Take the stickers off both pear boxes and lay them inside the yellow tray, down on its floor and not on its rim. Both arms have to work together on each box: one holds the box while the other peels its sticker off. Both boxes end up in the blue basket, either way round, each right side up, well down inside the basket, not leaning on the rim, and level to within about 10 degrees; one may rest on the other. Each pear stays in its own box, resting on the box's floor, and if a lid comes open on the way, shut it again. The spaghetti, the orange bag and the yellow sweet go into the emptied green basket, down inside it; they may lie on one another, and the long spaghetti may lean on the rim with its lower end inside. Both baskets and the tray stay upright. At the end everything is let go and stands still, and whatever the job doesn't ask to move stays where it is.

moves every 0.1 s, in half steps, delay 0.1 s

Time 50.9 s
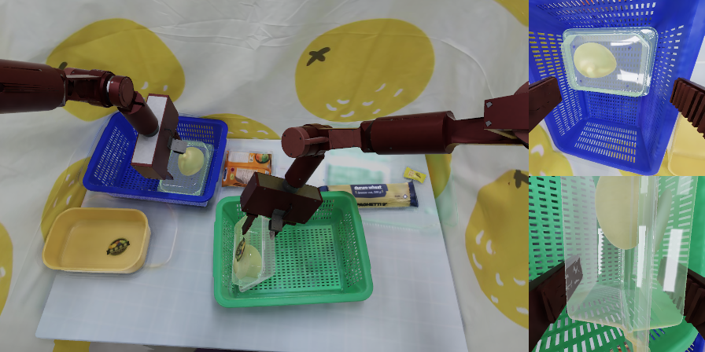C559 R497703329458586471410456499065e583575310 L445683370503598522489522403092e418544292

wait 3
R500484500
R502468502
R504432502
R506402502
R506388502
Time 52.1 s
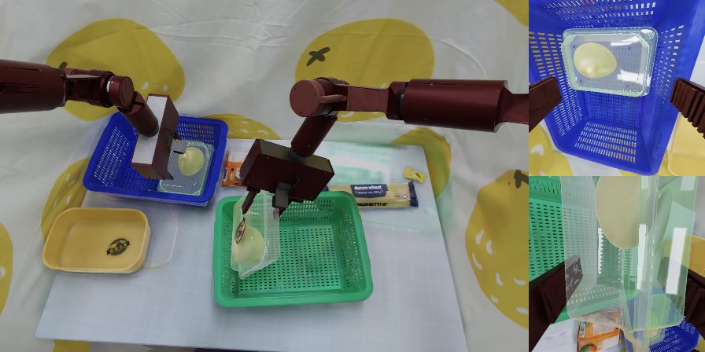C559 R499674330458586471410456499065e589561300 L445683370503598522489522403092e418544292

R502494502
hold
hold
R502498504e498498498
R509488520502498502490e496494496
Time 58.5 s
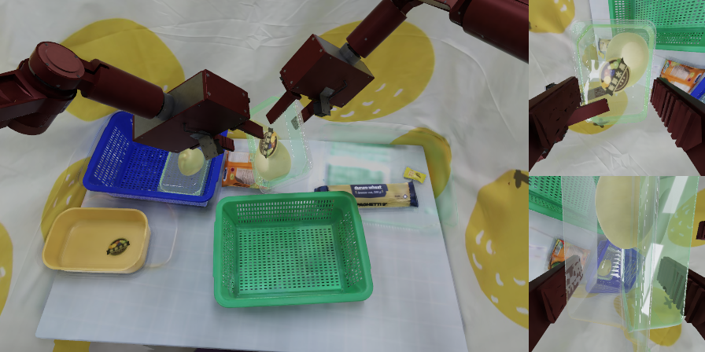C559 R510636360439576480431436465065e586552292 L494625341561575525422562505058e413526249

L523524517504502502500
L531534520
L533538516502502502500
L533540514
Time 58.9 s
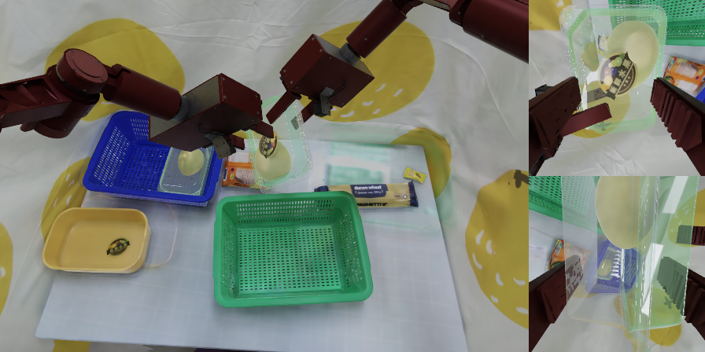C559 R510636360439576480431436465065e586552292 L499630345561575527422562508058e416528254

L525532511
L516524507
L510514503
L506508502
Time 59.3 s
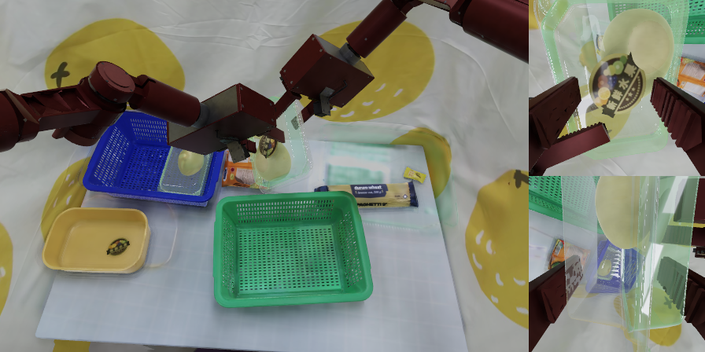C559 R510636360439577480431436465065e586552292 L504635347561575527421561508058e419529260

L504504502
hold
L500500500500500500460
L500500500500500500460
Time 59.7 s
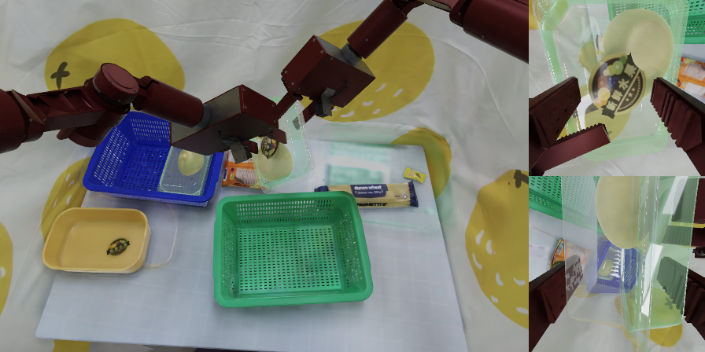C559 R511636360439577481431437465065e586552292 L504636347561575526421561509052e419529261

L500500500500500500460
L500500500500500500460
L500500500500500500460
L496494498
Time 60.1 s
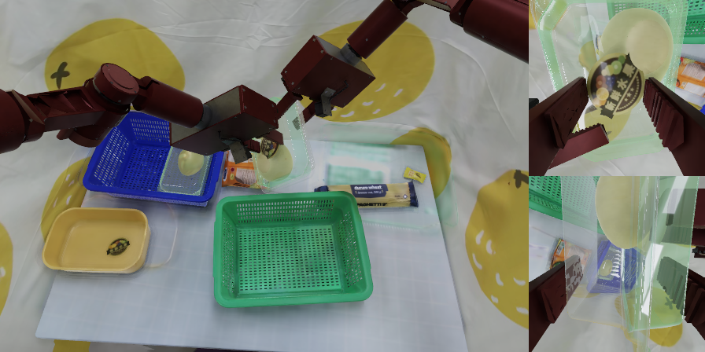C559 R511636360439577481431437465065e586552292 L504636347561575527421561508045e419529261

L490488497
L482480493
L475472489
L469460488
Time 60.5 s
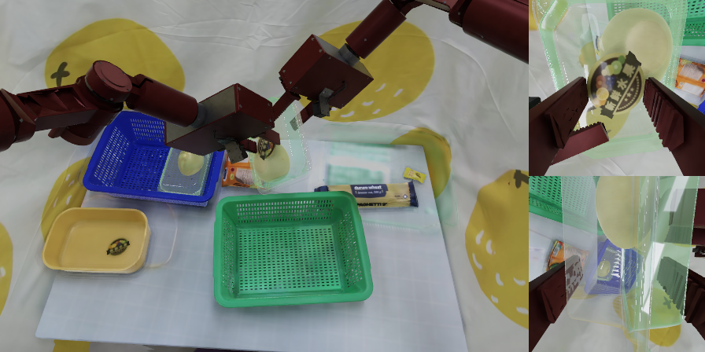C559 R510636359438576480432436466065e586552292 L501633346561575526421561509045e417528257

R504502502 L463454486
L469462490
L478472493
L490488495
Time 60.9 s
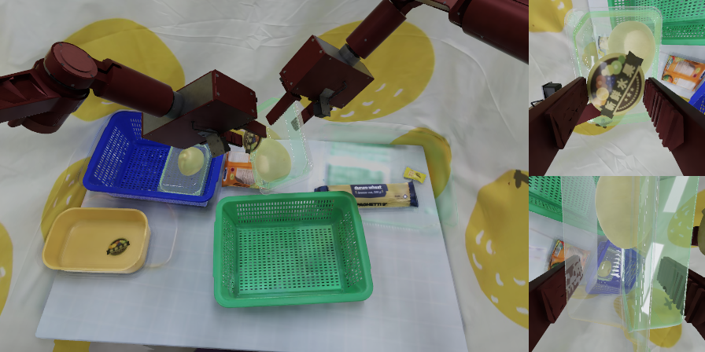C559 R510636360439576480431436466065e586552292 L496626343561575526421561509045e415527250

L498496498
hold
hold
L496504502498498500490e498500504
L484516505494494502490e498500506
